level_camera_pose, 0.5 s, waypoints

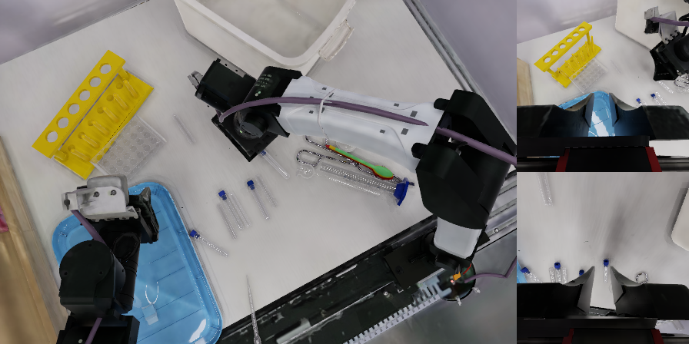R -3 714 209, -18 97 16, 71 2 70, 31. L -200 615 95, -7 38 92, 100 0 7, 34. Camera 757, 1 98 21, 100 -1 0
R499679302482597516571502570031 L450654274493538592600500507034

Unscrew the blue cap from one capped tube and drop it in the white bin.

R502684303487598513572500569030
